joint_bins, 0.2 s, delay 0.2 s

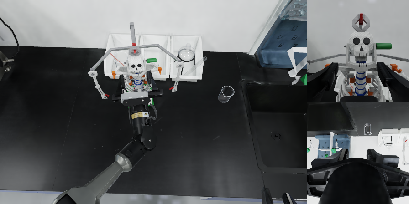R joints -12 34 -41 1 43 -2, 209 -331 268, 85 -15 -50, 15 99 -3, 33. L joints -39 127 -101 -62 -56 56, 552 60 297, 96 17 20, 17 -98 -1, 73. Camera 170 -13 839, 47 2 -88, 4 -100 0

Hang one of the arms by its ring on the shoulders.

128 128 128 128 128 128 88 131 110 161 137 125 114 158
